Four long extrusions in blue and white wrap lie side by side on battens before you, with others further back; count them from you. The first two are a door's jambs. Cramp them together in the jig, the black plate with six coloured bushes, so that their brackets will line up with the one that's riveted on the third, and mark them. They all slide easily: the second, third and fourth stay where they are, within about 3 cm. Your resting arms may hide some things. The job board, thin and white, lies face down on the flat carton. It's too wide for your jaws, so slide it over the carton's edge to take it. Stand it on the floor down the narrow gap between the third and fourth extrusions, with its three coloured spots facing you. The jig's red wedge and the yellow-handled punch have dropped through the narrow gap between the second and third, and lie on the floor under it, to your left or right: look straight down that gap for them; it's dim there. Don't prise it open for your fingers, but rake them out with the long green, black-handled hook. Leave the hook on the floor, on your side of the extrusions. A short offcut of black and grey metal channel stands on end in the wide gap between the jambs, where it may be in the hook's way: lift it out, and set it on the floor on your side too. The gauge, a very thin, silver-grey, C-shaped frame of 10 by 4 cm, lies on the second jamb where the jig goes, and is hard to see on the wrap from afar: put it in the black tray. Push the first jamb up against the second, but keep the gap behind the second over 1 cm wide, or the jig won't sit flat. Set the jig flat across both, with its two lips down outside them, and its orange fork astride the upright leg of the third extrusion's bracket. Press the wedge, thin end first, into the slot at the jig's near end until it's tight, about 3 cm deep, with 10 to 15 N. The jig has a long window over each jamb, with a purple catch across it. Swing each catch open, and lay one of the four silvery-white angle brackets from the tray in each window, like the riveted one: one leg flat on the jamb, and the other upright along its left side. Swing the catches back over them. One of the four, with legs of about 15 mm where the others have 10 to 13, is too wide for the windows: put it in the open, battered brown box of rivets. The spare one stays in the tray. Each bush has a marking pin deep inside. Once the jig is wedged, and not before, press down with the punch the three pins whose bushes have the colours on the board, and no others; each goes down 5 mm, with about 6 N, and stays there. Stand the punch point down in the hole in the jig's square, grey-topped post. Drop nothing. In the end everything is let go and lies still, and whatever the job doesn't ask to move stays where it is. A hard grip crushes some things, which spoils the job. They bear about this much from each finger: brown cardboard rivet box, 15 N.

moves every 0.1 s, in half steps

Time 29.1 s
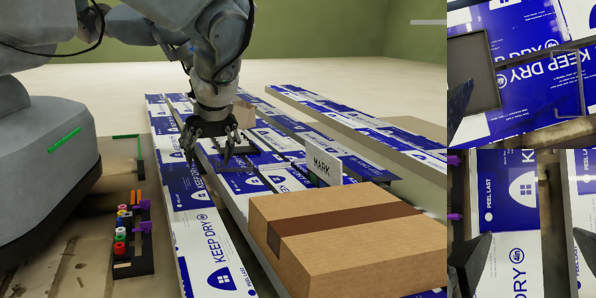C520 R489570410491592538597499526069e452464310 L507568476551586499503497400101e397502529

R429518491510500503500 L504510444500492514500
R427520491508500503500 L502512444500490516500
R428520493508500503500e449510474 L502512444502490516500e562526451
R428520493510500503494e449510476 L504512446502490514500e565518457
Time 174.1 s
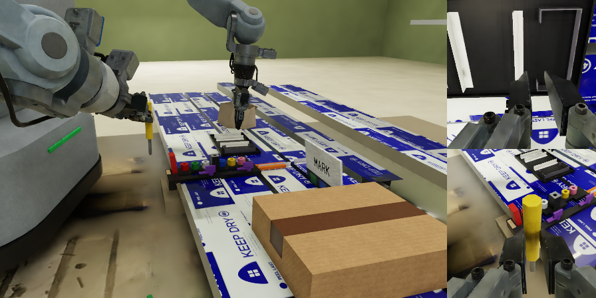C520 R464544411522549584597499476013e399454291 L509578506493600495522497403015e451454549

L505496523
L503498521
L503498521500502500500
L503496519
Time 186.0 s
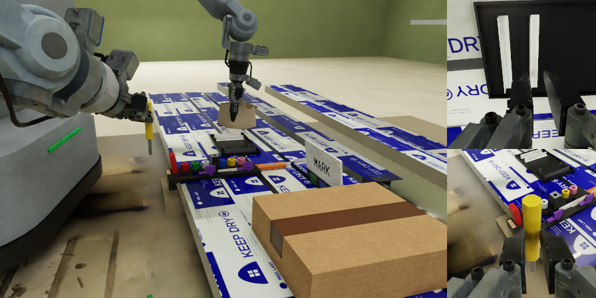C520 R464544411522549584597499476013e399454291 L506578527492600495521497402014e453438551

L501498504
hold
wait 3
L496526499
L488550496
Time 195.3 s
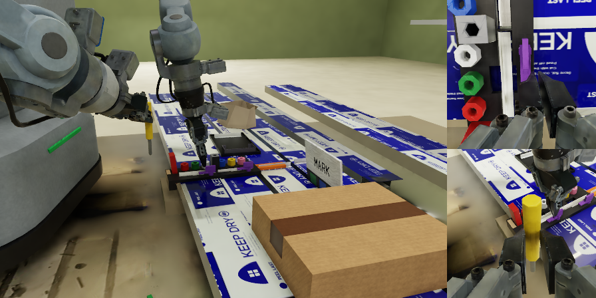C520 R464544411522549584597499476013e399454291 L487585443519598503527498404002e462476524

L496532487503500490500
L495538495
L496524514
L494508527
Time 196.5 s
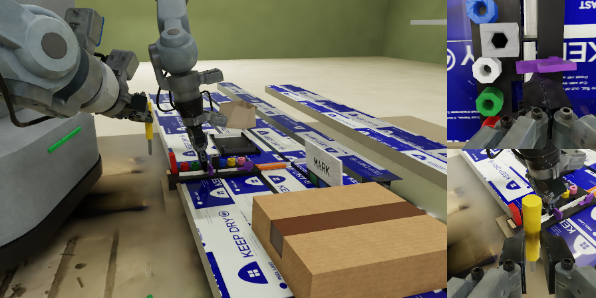C520 R464544411522549584597499476013e399454291 L488591450521598504527498404000e460477527

L503488496
L497480493
L500456486
L505436481
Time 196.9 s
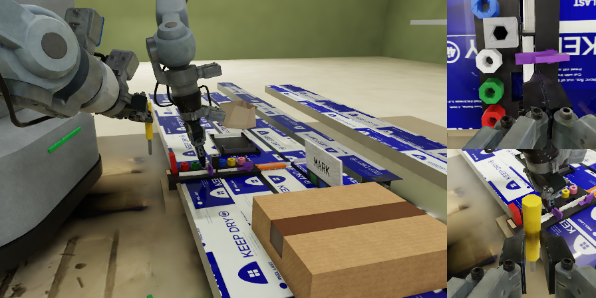C520 R464544411522549584597499476013e399454291 L487587449521598505527499404000e460476527

L535456485
L555488494
L568506506e520482489
L570504507e520484487
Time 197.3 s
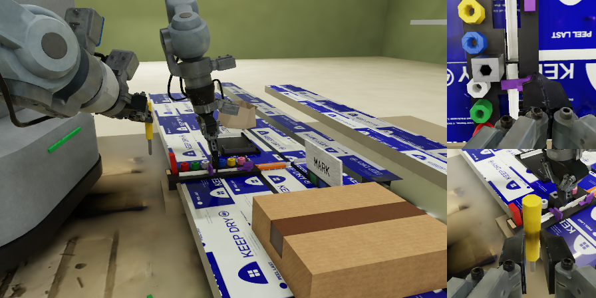C520 R464544411522549584597499476013e399454291 L495583447521598504527498404000e463473526

L570504509
L566506508
L562512505
L556516504
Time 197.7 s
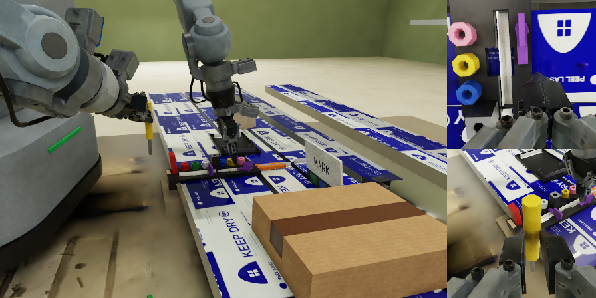C520 R464544411522549584597499476013e399454291 L508585449521598504526498404000e466472523

L534528503
L516534502
L498526514
L490512525
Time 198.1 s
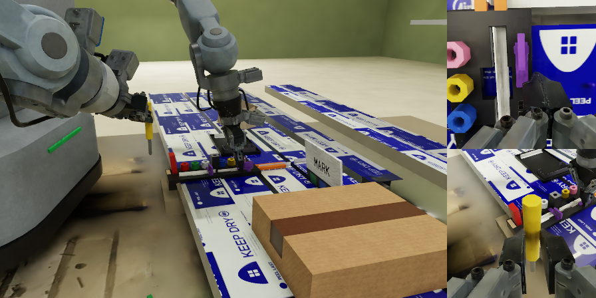C520 R464544411522549584597499476013e399454291 L511590449522598504527498404000e466474521

L495502532
L497500532
L508500528
L517500521
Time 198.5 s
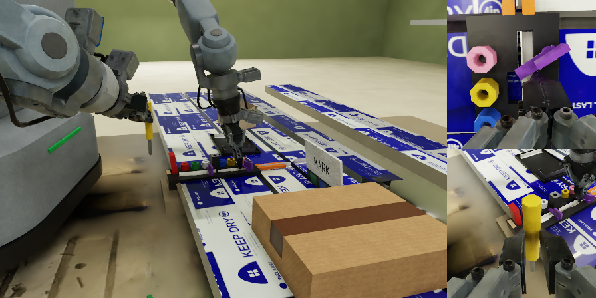C520 R464544411522549584597499476013e399454291 L510591455521598504527498404000e465472525

L519498511
L515496508
L510496503
L508496501
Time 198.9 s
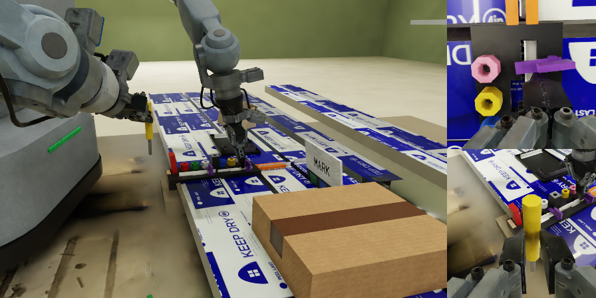C520 R464544411522549584597499476013e399454291 L512591456521598504527498404000e465472525

L502488498
L497480493
L498456486
L503438478
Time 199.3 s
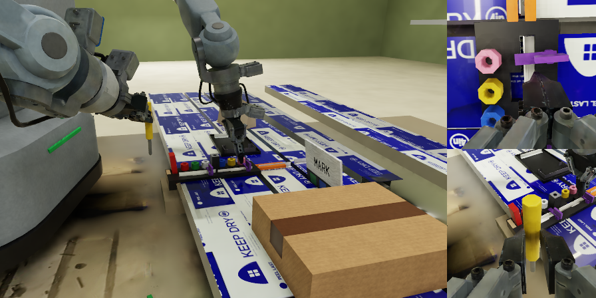C520 R464544411522549584597499476013e399454291 L511586455521598505527499404000e465471526

L509454483e499492506
L505482491e495502505
L496500499
L496500499
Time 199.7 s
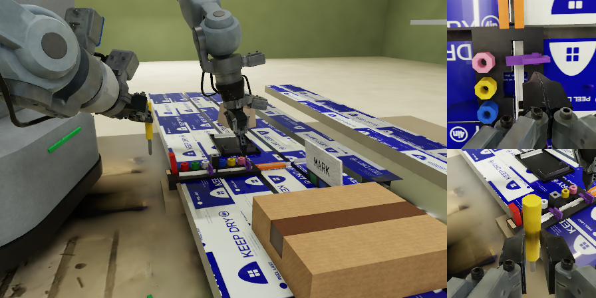C520 R464544411522549584597499476013e399454291 L512581454522597504527498404000e465469527

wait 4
L493478519
L488454537
L491440543
R508506526 L487438534492504497514
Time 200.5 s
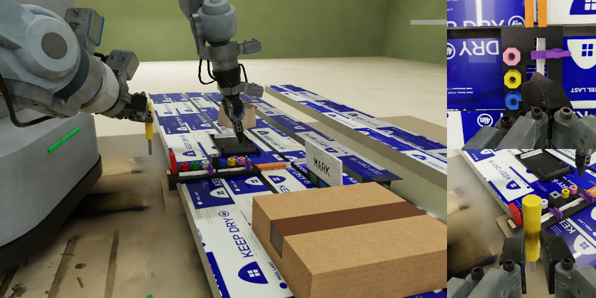C520 R464545412522549584597499475013e399455291 L510573461521598504527498404001e461465535

R517514549 L478442537489506494508
R514508543 L484462526493502495505
R514510541 L477468517487504494506
R518518553 L470464522481506491507
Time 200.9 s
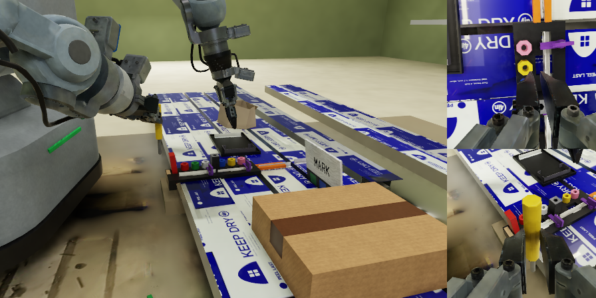C520 R467547419522550584597499475013e399464295 L506566465525597496524490403007e454459545

R520516568500500500490 L459462540479506491516
R522518566 L451464529477508490511
R522518566 L450466533477508490517
R523518564 L449466531477508492511
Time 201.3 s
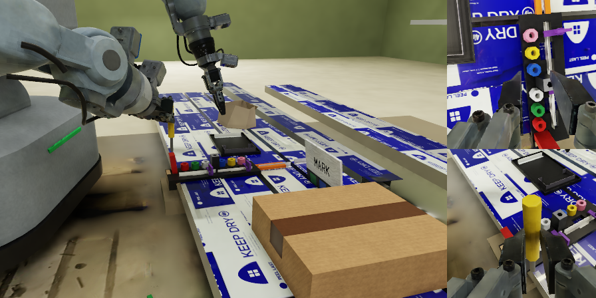C520 R472551434522550584597499475013e402480304 L498558474532592478517471406027e431448560

R523518564 L452466535479506493517
R525520564498500500490e514564553 L452466535479506491511
R525520564e514560555 L452468535479506491517
R523518564 L450470535479506493511
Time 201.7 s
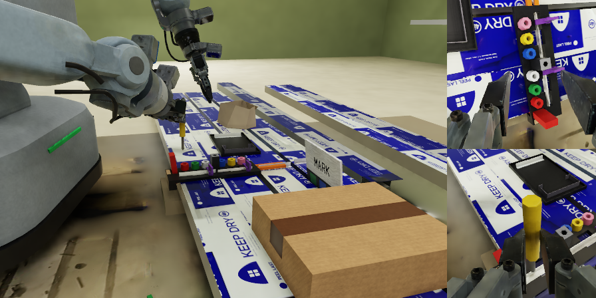C520 R476554447522550584597498475013e405492314 L489550481537585462510455411046e411437566

R522520558 L456472534481506493517
R517520551 L463478531483506493511
R514516539 L470482526486504496507
R507510521 L483494520494500499500
